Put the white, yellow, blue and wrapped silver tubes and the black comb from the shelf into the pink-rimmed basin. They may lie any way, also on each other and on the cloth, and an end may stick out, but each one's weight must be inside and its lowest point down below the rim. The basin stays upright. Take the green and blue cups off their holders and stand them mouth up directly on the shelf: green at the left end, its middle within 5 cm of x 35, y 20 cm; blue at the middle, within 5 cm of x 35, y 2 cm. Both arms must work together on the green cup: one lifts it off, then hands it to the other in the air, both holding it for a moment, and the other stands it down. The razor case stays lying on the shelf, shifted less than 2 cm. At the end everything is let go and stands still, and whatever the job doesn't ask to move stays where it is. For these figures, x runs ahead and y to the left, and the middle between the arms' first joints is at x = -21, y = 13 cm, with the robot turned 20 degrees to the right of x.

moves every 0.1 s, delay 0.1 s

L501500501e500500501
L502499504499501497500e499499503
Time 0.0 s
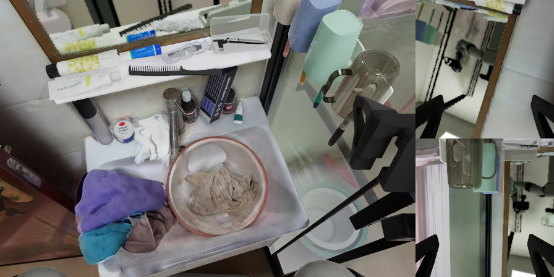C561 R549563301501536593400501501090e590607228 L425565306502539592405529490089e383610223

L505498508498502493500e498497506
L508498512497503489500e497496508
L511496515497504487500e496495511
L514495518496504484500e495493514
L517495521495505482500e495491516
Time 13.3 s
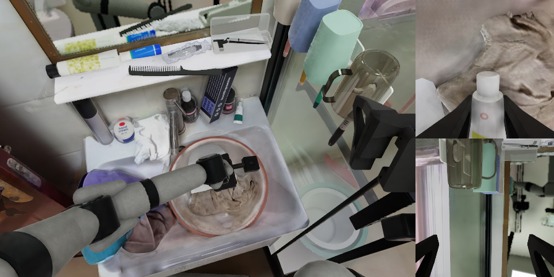C561 R549563301501536593400501501090e590607228 L510719338522596515521510403031e444629284

hold
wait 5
L500500500500500499514
L500499500500500499513
L497488498500500500512
L494477496
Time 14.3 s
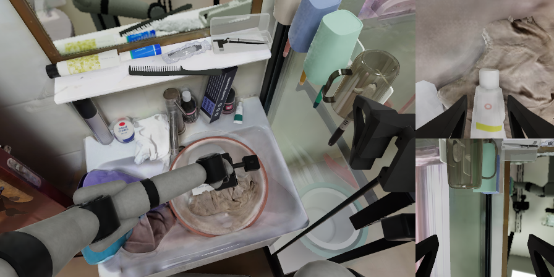C561 R549563301501536593400501501090e590607228 L511719338524596515521510403041e443629284

L491462495
L489453495
L491447496
L492445497
L491444498
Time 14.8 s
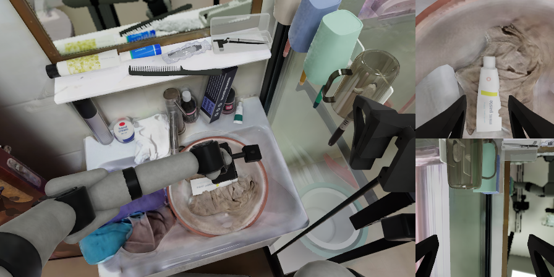C561 R549563301501536593400501501090e590607228 L509697336524596515521510403042e433622287

L489445499
L484445502499501500500
L482445502
L477446503499501501500
L478447503499502501500
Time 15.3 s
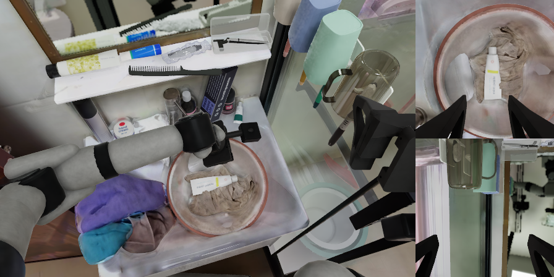C561 R549563301501536593400501501090e590607228 L504669337526596514519509402042e424608290

L475448504498502501500
L473448505498502500500
L471448506
L471449506499502500500e479447486
L470451507499503499500e482448483
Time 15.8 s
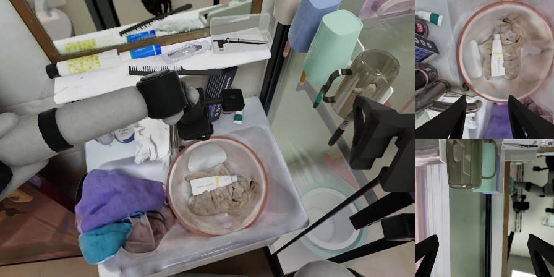C561 R549563301501536593400501501090e590607228 L492644340527596510515506401042e414587289

L467450512499503500500
L462458518498502500500
L462462524
L466471527500501500500
L472479526
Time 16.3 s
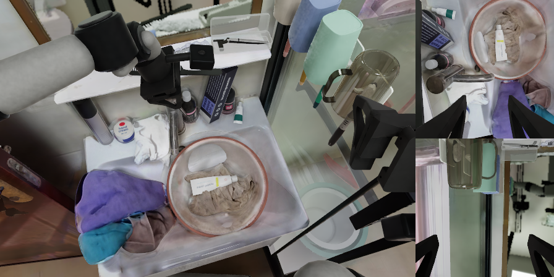C561 R549563301501536593400501501090e590607228 L478623348529596505508503400042e408568282

L477485522499501500500
L485491514
L488493513
L491495513
L490496514
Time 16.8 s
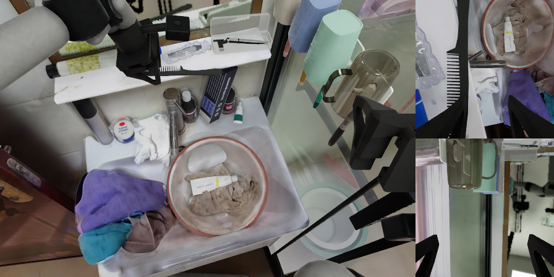C561 R549563301501536593400501501090e590607228 L468617358529596504507502400042e408565281

L492497511
L495498508500501500500
L495498506
L495498506
L496498506
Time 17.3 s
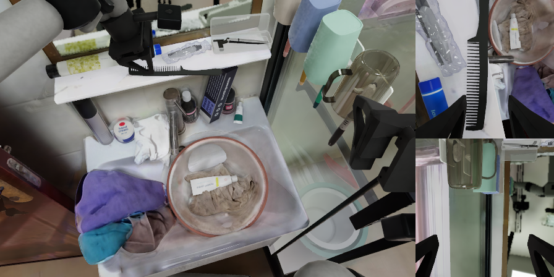C561 R549563301501536593400501501090e590607228 L465616363529596504507502400042e410566282

L496498506500501499500
L496498505
L497500503
L499502500
hold
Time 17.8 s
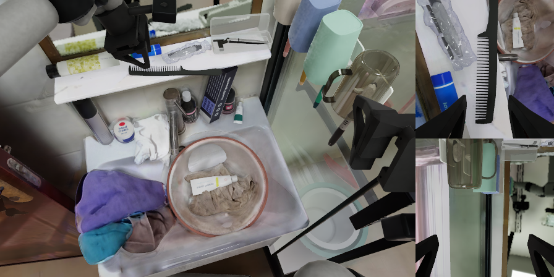C561 R549563301501536593400501501090e590607228 L463615366530595504506503400042e410566283

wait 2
L501509500
L503515501499501500500
L504518502500502500500
L503515502
L501512502500501501500
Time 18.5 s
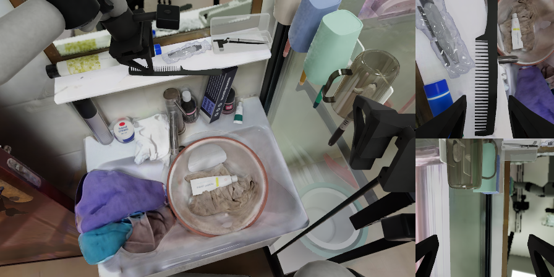C561 R549563301501536593400501501090e590607228 L464619366530595503505502400042e411568284

L502510501
L503508501
L501508500
L500508501
L501508501
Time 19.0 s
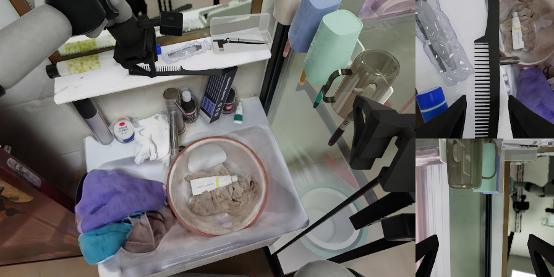C561 R549563301501536593400501501090e590607228 L465623366530595502504501400042e411570285

L501508501
L500506500
L500505501
L500505500
L500504500
L500505501
L500505500
L500505500
L500505500
L500505501
L500505500
L500504500
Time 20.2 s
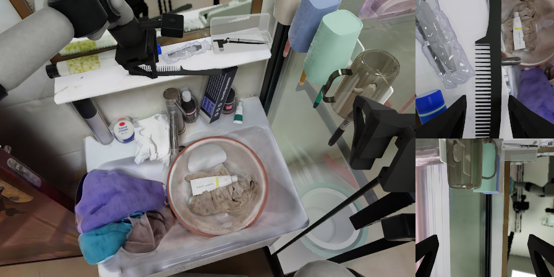C561 R549563301501536593400501501090e590607228 L466624366530595503504502400042e411570285

L500504500
L500505500
L500504500500500500460
L500503500500500500460
L499502498499500500472
L499502497499500500477
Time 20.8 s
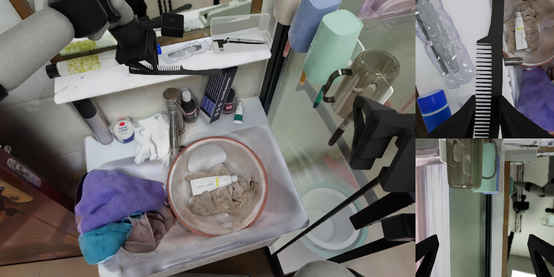C561 R549563301501536593400501501090e590607228 L466624367530595504504503400023e411570285

L501490494499500500477
L504478490499500500477
L508472483500499500490
L512471479500498500490
L515486473500496500490
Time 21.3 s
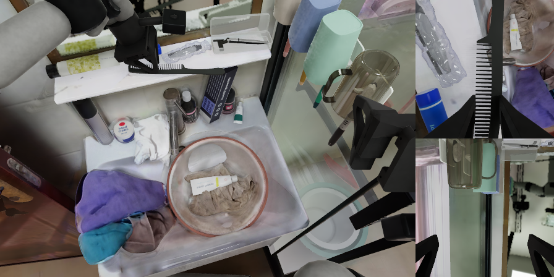C561 R549563301501536593400501501090e590607228 L468618363529596503504502400023e410567283

L516500470500495501490
L513507473500496501490
L511512477500496500490
L511518477500495500490
L515524473499496500490
